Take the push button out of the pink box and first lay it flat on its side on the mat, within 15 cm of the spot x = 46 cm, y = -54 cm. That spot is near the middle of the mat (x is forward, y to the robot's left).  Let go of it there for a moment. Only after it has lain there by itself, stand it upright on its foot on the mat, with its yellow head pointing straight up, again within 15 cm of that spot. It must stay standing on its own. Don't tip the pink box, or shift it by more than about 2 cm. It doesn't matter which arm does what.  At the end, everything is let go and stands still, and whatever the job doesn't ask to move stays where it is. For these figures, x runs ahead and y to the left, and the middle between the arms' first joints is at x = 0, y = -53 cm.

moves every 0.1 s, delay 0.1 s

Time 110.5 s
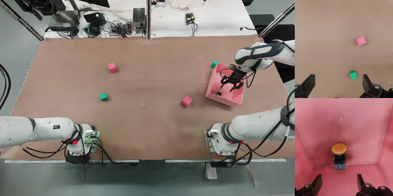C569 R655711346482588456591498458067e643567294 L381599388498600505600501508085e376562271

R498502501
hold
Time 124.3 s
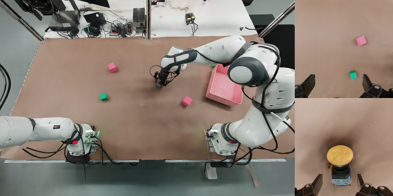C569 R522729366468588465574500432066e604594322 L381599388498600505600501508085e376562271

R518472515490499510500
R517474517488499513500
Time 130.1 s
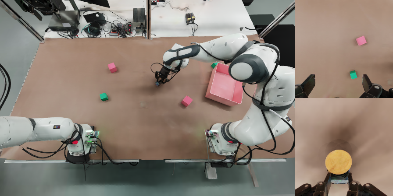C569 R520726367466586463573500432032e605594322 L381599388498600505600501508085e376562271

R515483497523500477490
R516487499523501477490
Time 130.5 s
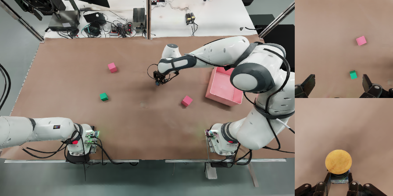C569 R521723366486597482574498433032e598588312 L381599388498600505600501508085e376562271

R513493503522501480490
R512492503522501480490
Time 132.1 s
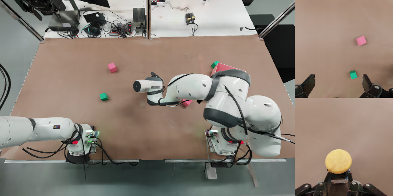C569 R526729365549576543571494430032e571601287 L381599388498600505600501508085e376562271

R497488514509499497490
R498486513508499498490
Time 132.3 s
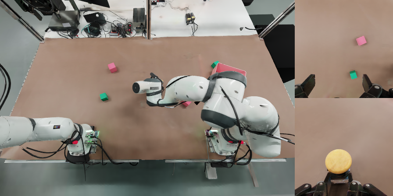C569 R525730365550575544571494430032e570602287 L381599388498600505600501508085e376562271

R499485512508499498490
R499485512508499498490
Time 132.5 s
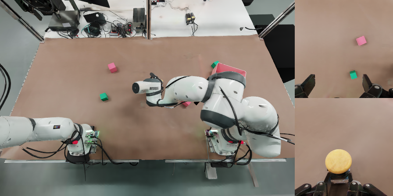C569 R525729366550574545571495430032e570602286 L381599388498600505600501508085e376562271

R499489508506499498490
R499493504504500499490
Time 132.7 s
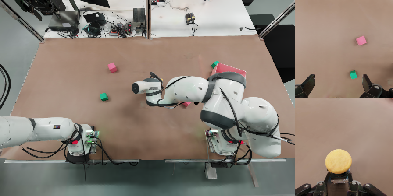C569 R525726368551572548571497430032e570602286 L381599388498600505600501508085e376562271

R500497501
hold
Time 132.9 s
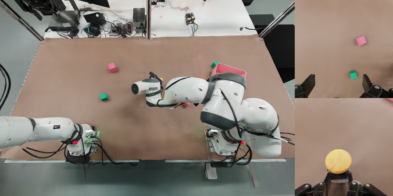C569 R525725368551571549571498430032e569602285 L381599388498600505600501508085e376562271

R501501501
R501502501
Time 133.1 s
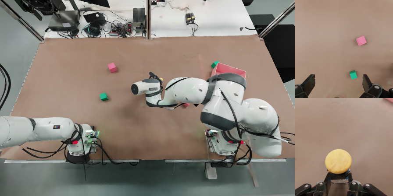C569 R525725368551570550571498430032e569602285 L381599388498600505600501508085e376562271

R501502501
hold
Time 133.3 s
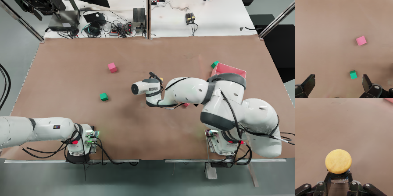C569 R525726368551570550571498430032e569602285 L381599388498600505600501508085e376562271

hold
hold
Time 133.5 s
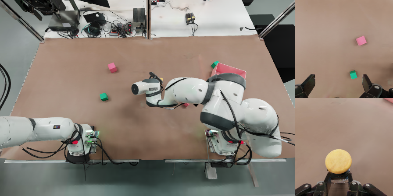C569 R525726368551570550571498430032e569602285 L381599388498600505600501508085e376562271

hold
R499505500
R499509500
R499510500
R499512500
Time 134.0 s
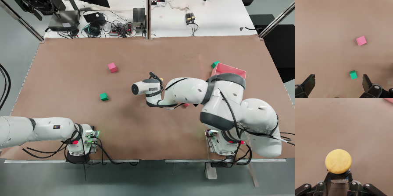C569 R526727368552570550571497430032e569603285 L381599388498600505600501508085e376562271

R498512500
R497511500
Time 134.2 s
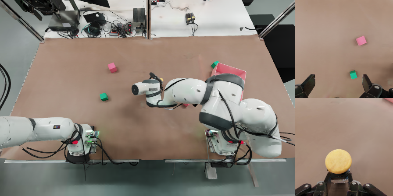C569 R526728368552569550571497430032e568604285 L381599388498600505600501508085e376562271

R496510500
R496509500
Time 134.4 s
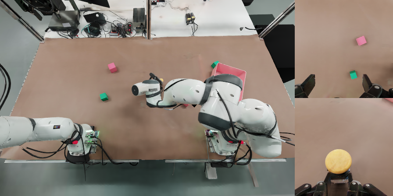C569 R526729368552569550571497430032e568605285 L381599388498600505600501508085e376562271

R496509500
R496509500
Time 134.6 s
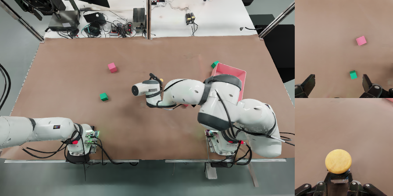C569 R526730369552569550571497430032e568605285 L381599388498600505600501508085e376562271

R496509500
R496509500
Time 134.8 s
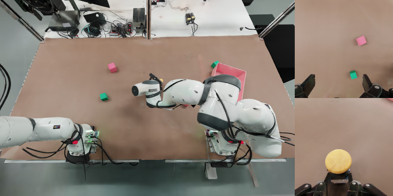C569 R526730369552569550571497430032e568606285 L381599388498600505600501508085e376562271

R496507500
R496506500
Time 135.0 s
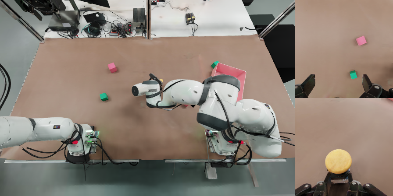C569 R526731369552569550571497430032e567606285 L381599388498600505600501508085e376562271

R496505500
R496505499
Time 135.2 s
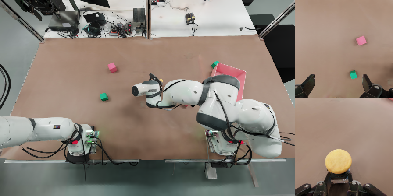C569 R526731369552569550571497430032e567606285 L381599388498600505600501508085e376562271

R496505499
R497504499
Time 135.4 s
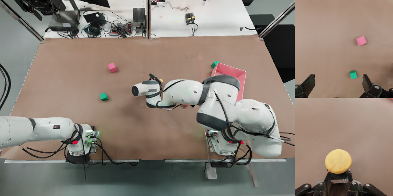C569 R525731369552569550571498430032e567606285 L381599388498600505600501508085e376562271

R499503499
R499502499
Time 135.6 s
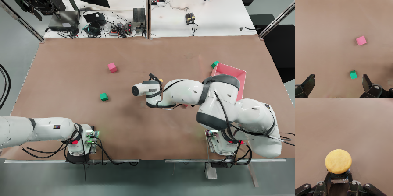C569 R525732369551570550571498430032e567606286 L381599388498600505600501508085e376562271

R500502498
R500502498
R500502498
R500502498
R500502498
R500502498
R500502498
R500502498
R500502498
R500502498499500501534
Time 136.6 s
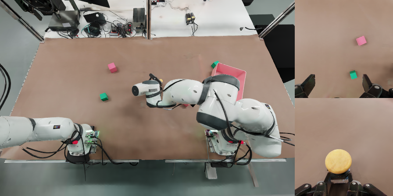C569 R525732369551570550571498430032e567606286 L381599388498600505600501508085e376562271

R500502498499500501534
R500502498499500501534
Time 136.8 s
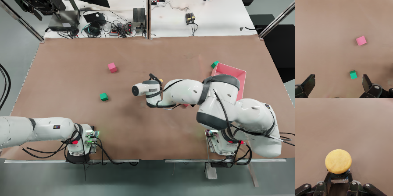C569 R525732369551570550571498430039e567606286 L381599388498600505600501508085e376562271

R501501499499500500526
R502499499500500499513
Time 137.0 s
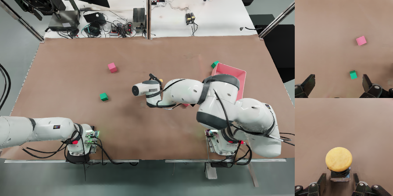C569 R525733369550571549571498430065e567606286 L381599388498600505600501508085e376562271

R502498499
R501498499
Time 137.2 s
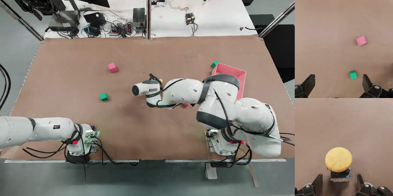C569 R525733369550571549571498430066e567606286 L381599388498600505600501508085e376562271

R501498499
R501498499
R501498499
R501498499
R501498499
R497491495
R492484490
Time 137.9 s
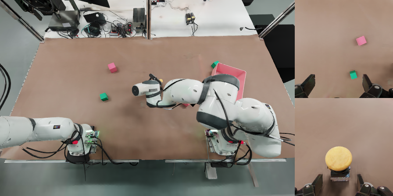C569 R525733368550571549572498430065e567606286 L381599388498600505600501508085e376562271

R486474486
R481466482
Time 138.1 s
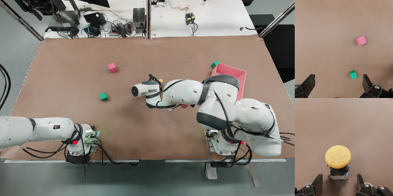C569 R523731367551570550572498431065e567606285 L381599388498600505600501508085e376562271

R481459481
R483457481
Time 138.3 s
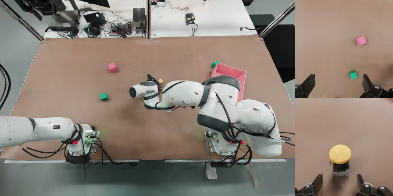C569 R520726365551569552572498431065e568604283 L381599388498600505600501508085e376562271

R487456483497501501500
R489457484497501501500
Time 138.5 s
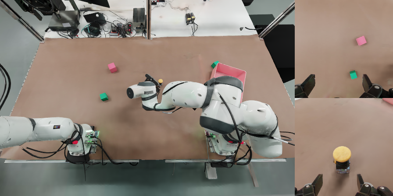C569 R517719362551569552572499431065e569602281 L381599388498600505600501508085e376562271

R492460486497501501500
R493463487497501501500
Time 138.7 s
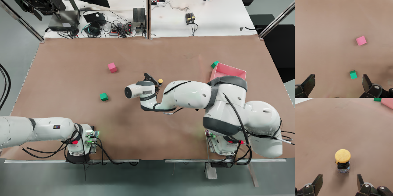C569 R515713361551569552572499431065e570599280 L381599388498600505600501508085e376562271

R496475490496501501500
R498485492496501500500
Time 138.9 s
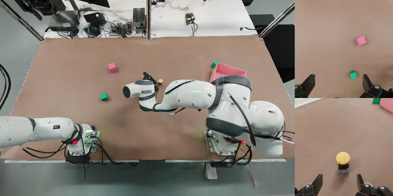C569 R514709359550569552572500431065e571597280 L381599388498600505600501508085e376562271

R500494495497501500500
R501498496497501500500
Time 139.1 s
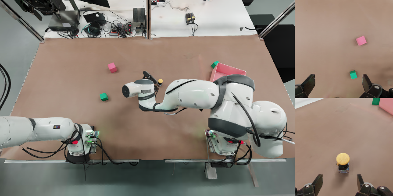C569 R514707359550569552572499431065e572596279 L381599388498600505600501508085e376562271

R500499496497501500500
R500499496497501500500
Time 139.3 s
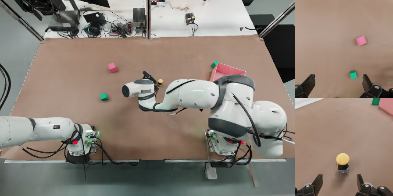C569 R514707359551569551572499430065e572596279 L381599388498600505600501508085e376562271

R500498498
R499498499
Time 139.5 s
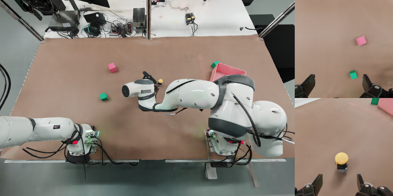C569 R514708358551570550572498430065e572596279 L381599388498600505600501508085e376562271

R499498500
hold
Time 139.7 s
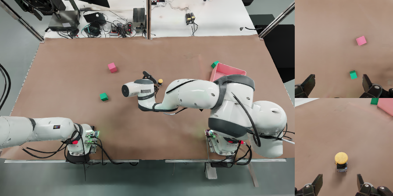C569 R514707358551570550572498430065e572596280 L381599388498600505600501508085e376562271

hold
hold
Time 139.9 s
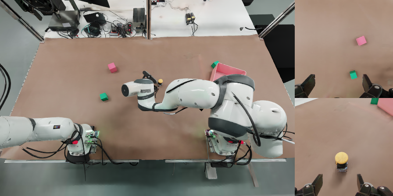C569 R514707358551570550571497430065e572596280 L381599388498600505600501508085e376562271

hold
hold
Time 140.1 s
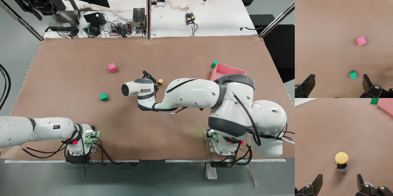C569 R514707358551571549571497430065e572596280 L381599388498600505600501508085e376562271

hold
hold
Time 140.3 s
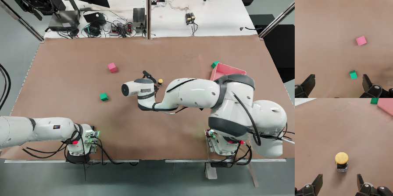C569 R514707358551571549571497430065e572596280 L381599388498600505600501508085e376562271

hold
hold
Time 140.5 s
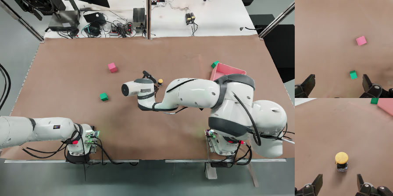C569 R514707358551571549571497430065e572596280 L381599388498600505600501508085e376562271

hold
hold
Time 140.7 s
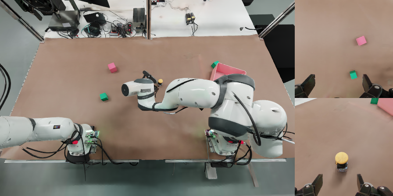C569 R514707358551571549571497430065e572596280 L381599388498600505600501508085e376562271

hold
hold
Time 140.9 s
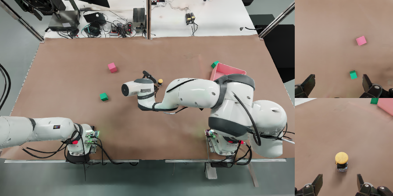C569 R514707358551571549571497430065e572596280 L381599388498600505600501508085e376562271

hold
hold
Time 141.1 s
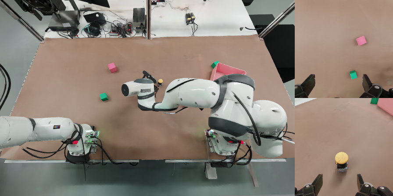C569 R514707358551571549571497430065e572596280 L381599388498600505600501508085e376562271

hold
hold
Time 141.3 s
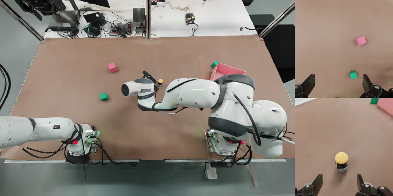C569 R514707358551571549571497430065e572596280 L381599388498600505600501508085e376562271

done
